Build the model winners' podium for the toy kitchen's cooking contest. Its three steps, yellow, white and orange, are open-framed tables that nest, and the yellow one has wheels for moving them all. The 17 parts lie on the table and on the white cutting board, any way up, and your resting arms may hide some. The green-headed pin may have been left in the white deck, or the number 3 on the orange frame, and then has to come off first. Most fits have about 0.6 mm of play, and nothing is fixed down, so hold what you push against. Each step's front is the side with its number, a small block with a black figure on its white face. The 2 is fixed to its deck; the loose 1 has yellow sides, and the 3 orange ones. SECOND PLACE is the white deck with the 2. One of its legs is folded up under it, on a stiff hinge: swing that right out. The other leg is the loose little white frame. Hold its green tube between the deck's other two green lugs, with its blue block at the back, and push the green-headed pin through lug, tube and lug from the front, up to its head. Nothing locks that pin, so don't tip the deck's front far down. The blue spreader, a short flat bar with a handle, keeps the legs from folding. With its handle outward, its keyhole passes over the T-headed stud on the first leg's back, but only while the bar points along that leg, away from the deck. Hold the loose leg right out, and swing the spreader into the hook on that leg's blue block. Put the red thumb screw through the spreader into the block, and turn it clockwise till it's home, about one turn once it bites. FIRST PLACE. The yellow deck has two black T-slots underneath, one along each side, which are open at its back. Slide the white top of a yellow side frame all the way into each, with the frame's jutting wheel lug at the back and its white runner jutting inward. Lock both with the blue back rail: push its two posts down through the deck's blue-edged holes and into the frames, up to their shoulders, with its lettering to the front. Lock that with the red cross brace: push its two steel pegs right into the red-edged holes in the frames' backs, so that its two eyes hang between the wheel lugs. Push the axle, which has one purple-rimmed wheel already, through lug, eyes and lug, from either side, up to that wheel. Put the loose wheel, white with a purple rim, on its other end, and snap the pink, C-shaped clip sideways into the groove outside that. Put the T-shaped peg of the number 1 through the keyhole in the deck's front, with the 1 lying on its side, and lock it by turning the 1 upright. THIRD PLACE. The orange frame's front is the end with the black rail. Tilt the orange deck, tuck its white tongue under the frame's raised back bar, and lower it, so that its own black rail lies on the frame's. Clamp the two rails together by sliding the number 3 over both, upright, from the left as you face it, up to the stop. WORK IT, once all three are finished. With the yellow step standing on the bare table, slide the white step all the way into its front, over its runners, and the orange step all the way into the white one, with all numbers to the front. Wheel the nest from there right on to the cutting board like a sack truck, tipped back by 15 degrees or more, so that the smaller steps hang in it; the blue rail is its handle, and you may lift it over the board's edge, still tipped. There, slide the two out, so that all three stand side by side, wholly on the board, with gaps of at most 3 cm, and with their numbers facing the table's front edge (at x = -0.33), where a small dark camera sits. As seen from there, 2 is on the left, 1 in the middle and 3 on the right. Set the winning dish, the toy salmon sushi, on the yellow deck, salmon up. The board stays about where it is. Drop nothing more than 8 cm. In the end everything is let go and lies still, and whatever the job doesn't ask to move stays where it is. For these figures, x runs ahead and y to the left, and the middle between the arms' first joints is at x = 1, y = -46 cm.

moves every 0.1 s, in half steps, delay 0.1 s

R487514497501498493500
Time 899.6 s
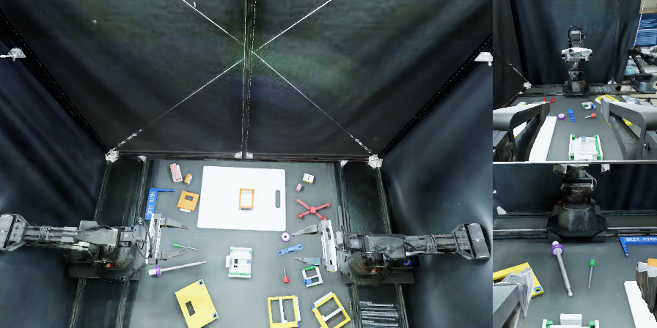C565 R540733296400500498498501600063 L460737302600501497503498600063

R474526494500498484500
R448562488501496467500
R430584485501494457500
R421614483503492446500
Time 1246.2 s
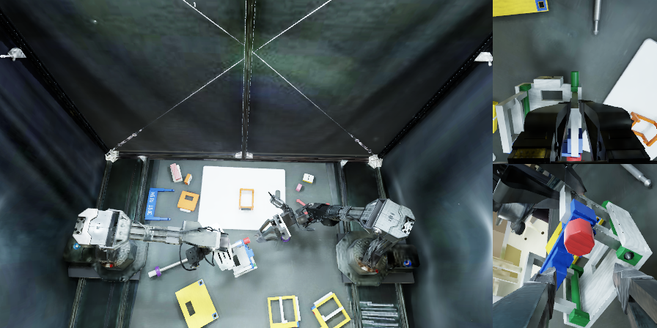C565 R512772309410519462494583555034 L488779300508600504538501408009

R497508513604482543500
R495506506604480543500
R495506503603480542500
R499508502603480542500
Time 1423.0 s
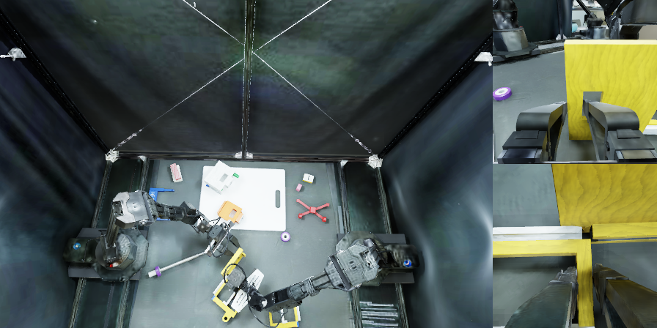C565 R491806277446575539560502580009 L502792298578523442559500581018

R500496500 L502496501
R499496502 L500496500
R500496500 L500494500
R500494500
R500496500
R499494502 L500496500
R500494500 L500496500
R500494500
R500494500 L498496499
R500494500 L500496500
hold
R498496499
R497492500 L500496497
R500496500
R499500504501498498493 L500502500
R499504507 L502508501
R497496507 L502508501
R492484509500500503493 L502508501
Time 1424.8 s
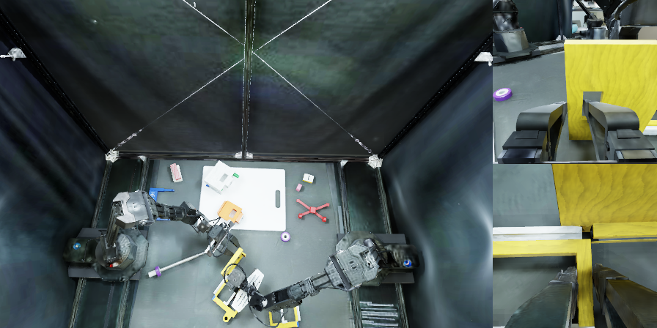C565 R492806277446575538559502580009 L502791298578523442559500581018

R494482511 L499508502
R496484515 L500506500
R498488519497500503493 L500506500
R498488522 L500506500
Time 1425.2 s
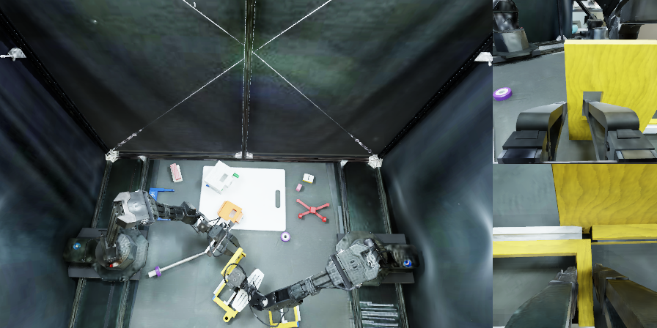C565 R492806278446575538559502581009 L502792298579522442559500581018

R502492523 L500506500
R504492524 L500506500
R504492524 L500504500
R502494520 L498504499
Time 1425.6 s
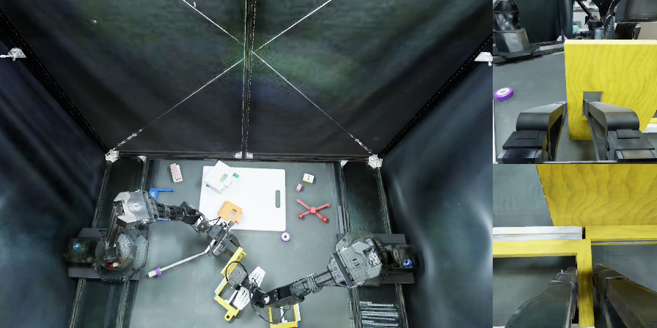C565 R493805279445575536558503582009 L502792298579522443559500581018

R499494517 L500504500
R499494514 L500504497
R498500512 L499504494
R502508510501502498493 L499500494
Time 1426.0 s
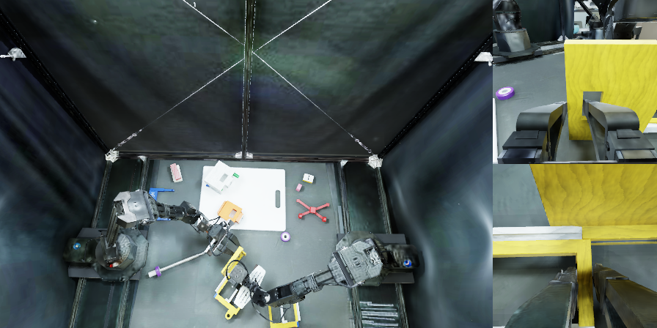C565 R493805280445575536558503581009 L502792299579522443558500581018

R504506511
R502504510 L499502494
R503506513 L499502494
R503506513 L499500494
R503506513 L499502494
R501506511 L499502494
R503506513 L499502494
R501504511 L499502494
R503506513 L499500494
R502506510 L499502494
R502506510 L499502494
R501504511
R502506510 L499502494
R501504508 L499502494
R501506511 L499500494
R502504510 L499502494
R502504510 L501502496
R502506510
R501504511 L499502494
R498504512 L501502496
R497506510503504497493 L499502494
R496504499504504495493 L499502494
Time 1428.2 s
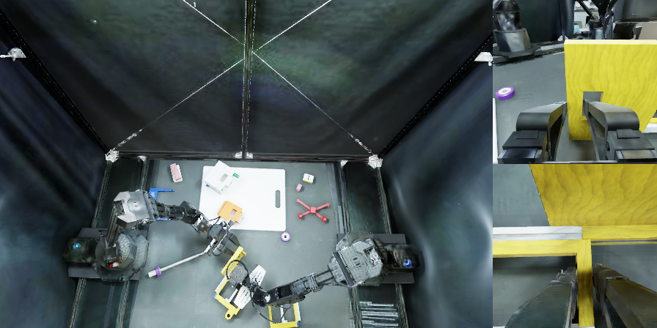C565 R493805280445575536558503582009 L502792299579522443558500581018

R495504491504504495493 L498502496
R494506488 L499502494
R494506485501500496493 L501502496
R498512493501500496493 L501502496
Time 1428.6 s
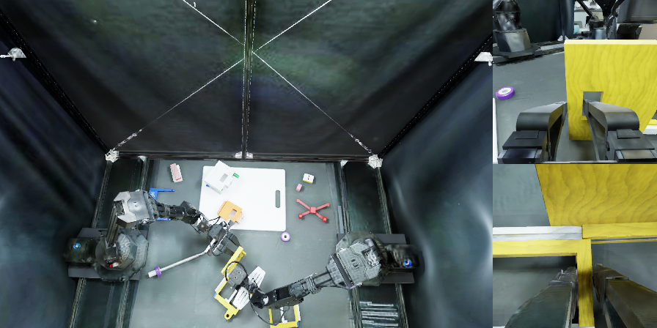C565 R493806280448576539560500580009 L502792299579522443558500581018

R503516503501500496493 L499502494
R500510500 L499500494
R500510500 L499502494
R500508500 L499502494
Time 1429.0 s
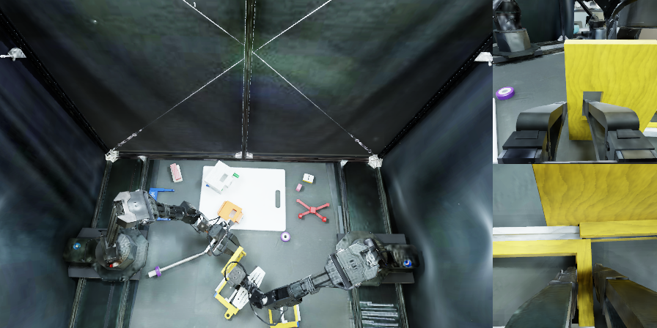C565 R493807280449576540560498580009 L502792299579522443558500581018

R500508500 L499502494
R497502497 L499502494
R493498492500500500493 L499502494
R493498492
R493500492 L498502496
R495500493 L499500494
R493500492 L499502494
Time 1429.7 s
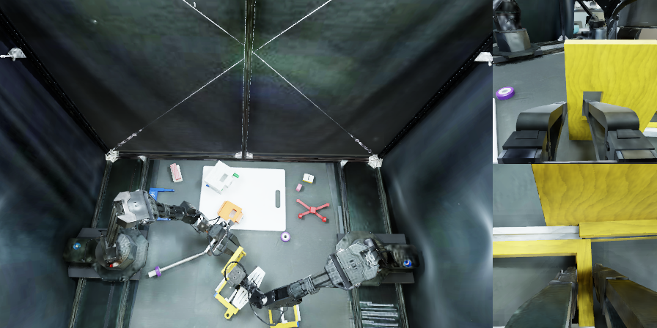C565 R493807280449576540560498580009 L502792299579522443558500581018

R493500492 L501500496
R493500492 L499502494
R493500492 L501502496
R493500492 L499502494
R495502493 L499502494
R493500492 L499502494
R493498492 L499502494
R493500492 L499502494
R493500492 L499502494
R495500493500496503493 L499502494
R494502495 L499500494
R496498502 L501500496
R499498504497496503493 L501500496
R502498510
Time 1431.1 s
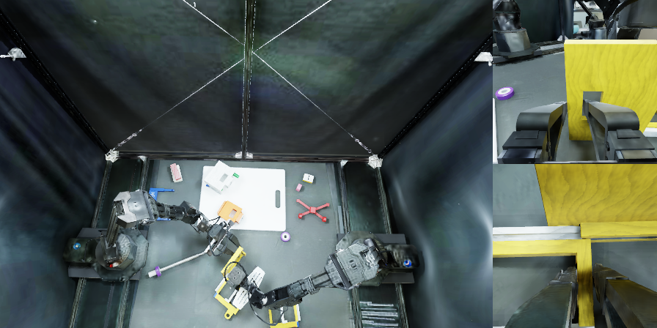C565 R493807280448576539559498581009 L502792299579522443558500581018

R504498514
R506498515497498500493
R508498519 L501500496
R512500523 L499500494
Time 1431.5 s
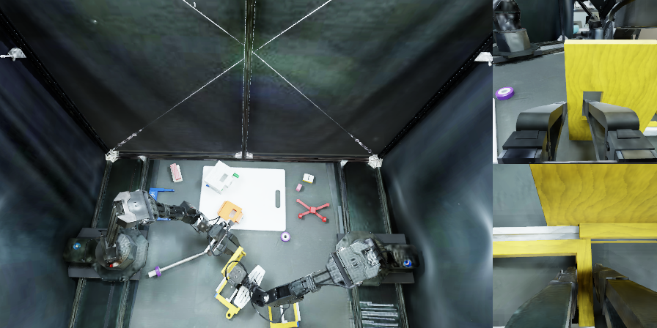C565 R493807280446576537557500582009 L502792299579522443558500581018

R513502526
R516502528 L501500496
R516502528 L501500496
R516500528
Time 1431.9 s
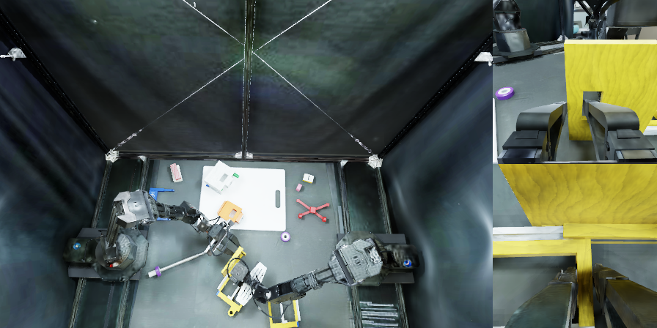C565 R495807283446576536556500583009 L502792299579522443558500581018

R515502525 L499502494
R512502523
R512502520
R509502520
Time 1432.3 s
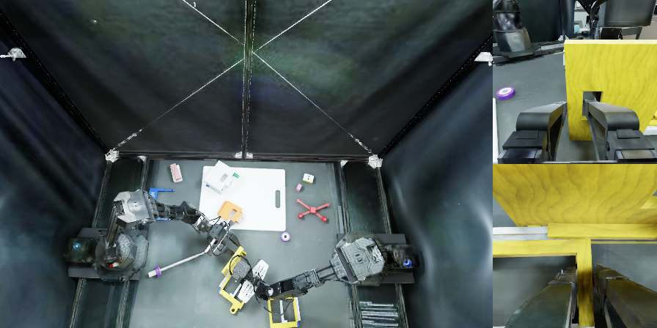C565 R496807284446576536556501583009 L502792299579522443558500581018

R506500518 L497502495
R507502516 L497500495
R507502516 L497500495
R507502516 L497502495
R506502515 L497500495
R506504515 L497500495
R506504515 L497502495
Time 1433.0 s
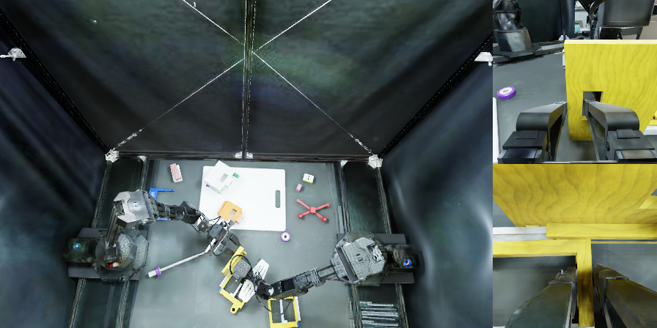C565 R497807285445576536556501583009 L502792299579522444558500582018

R506502515 L497502495
R506502515 L497502495
R507504513 L497500495
R506502512 L497500495
R506504512 L497502495
R503502513 L497500495
R503502513 L497502495
R506504512 L497502495
R506504512 L497500495
R506504512 L497500495
R506504512 L498500493
R506504512 L497500495
R506504512 L497502495
R502502510 L497502495
R502502510 L497500495
R502502510 L497502495
R504504511 L497500495
R507502513 L497502495
R511500519501506498493 L497502495
R512500523 L498500496
R514498527 L497502495
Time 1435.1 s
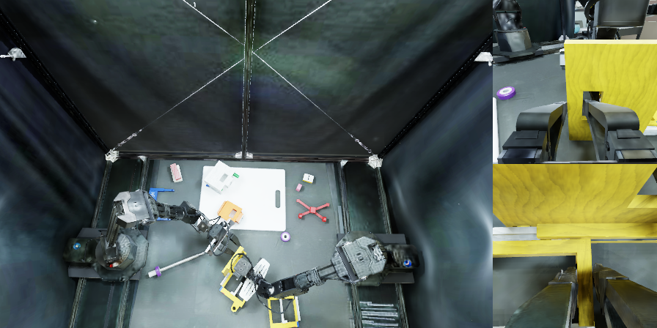C565 R498807286446576537557501582009 L502792299579522444558500582018

R517500527 L497500495
R517500527 L497502495
R519500528 L498502496
R517500527 L498500496
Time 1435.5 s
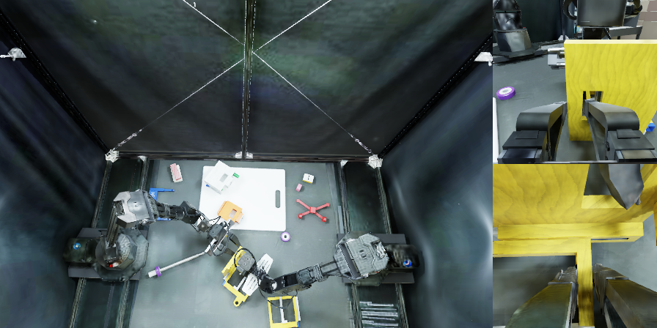C565 R501807291447576538558500581009 L502792299579523443558500581018

R518500525 L498500496
R517500524 L498500496
R513500519 L498502496
R511500514 L497502495
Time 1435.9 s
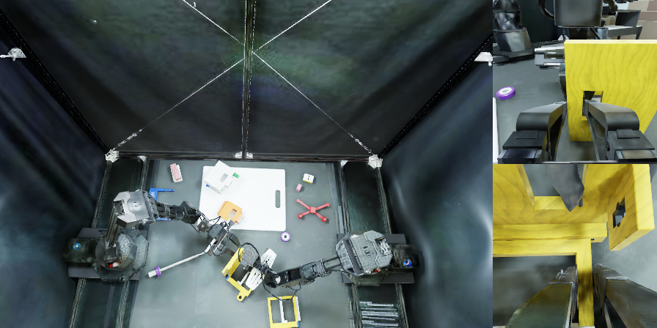C565 R504807295447576538559500581009 L502792299579523443558500581018

R508500512 L498500496
R505500507 L498502496
R503500505 L498500496
R505500504 L498500496
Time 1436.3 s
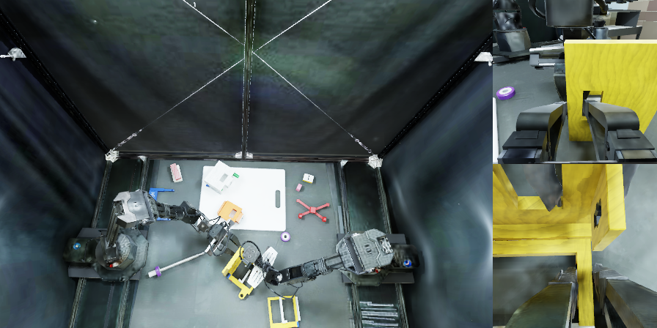C565 R505807297447576538558500581009 L502792299579523443558500581018

R503502505 L497502495
L498500496
R503500503 L498500496
R505502504 L497500495
L497500495
R502502504 L498500496
L498502496
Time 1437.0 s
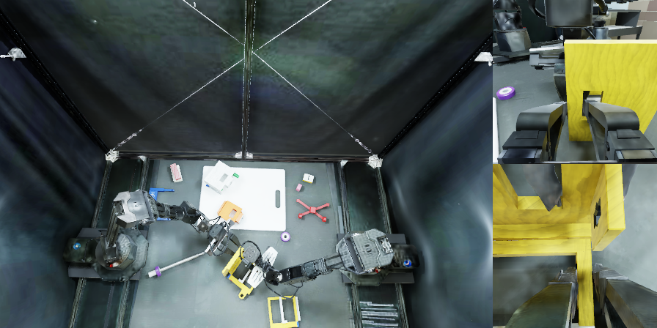C565 R505807297447576538558500582009 L502792299579523443558500581018

R505502504 L498502496
R505502504 L497500495
R505502504 L497500495
R502502504
R502502504 L498500496
R502502504 L498500496
R503500503 L498502496
R505502504 L497500495
L497502495
R503502505501500498518 L500502497500500500514
R506502505501500498518 L502500501500500500507
R506504505501500498513 L502500501500500500505
R499500492 L502500507
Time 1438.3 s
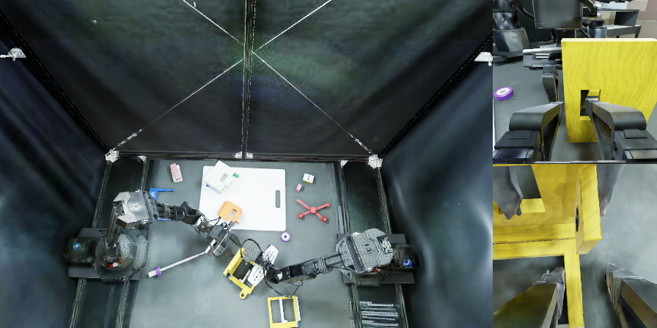C565 R506808299448576539559499581025 L502792298579523443559500581026

R500496484 L500498510
R499492479 L494498511
R506484474 L485496519
R511476470 L475492524
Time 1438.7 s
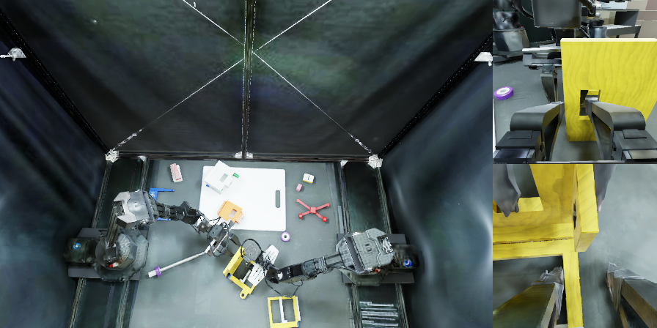C565 R506807299448576539560499580026 L502792299579523443559500581025

R519462464502492501500 L466484539498496499500
R528458459500492500500 L458480548498494499500
R532454441507480498500 L461470577500484497500
R534454427512470494500 L468466600501476498500
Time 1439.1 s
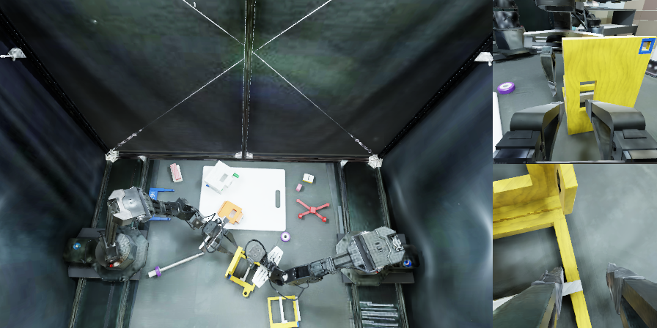C565 R510802297449576540560499580026 L497791301578524442560501580025

R537460409522450489500 L504452619508466496500
R539462401529438487500 L537440625517460495500
R544464394535430485500 L575424594524458496500
R547466394540428486500 L602414565530458498500
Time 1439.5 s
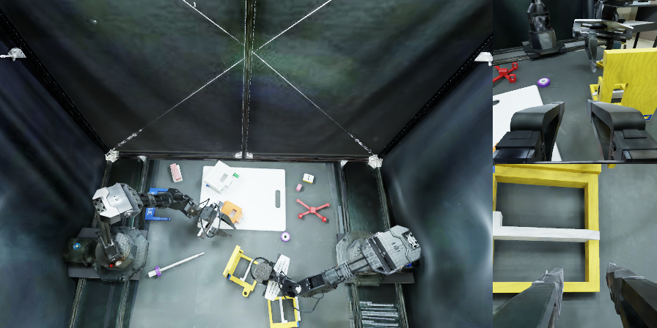C565 R517794285444574536535482592026 L497784320587527458544495589025

R553468396541426487500 L611392528525458497500
R557468402541426487500 L609380508520456498500
R558468406542426490500 L593370493511456499505
R562470411542428490500 L580372480502456501505
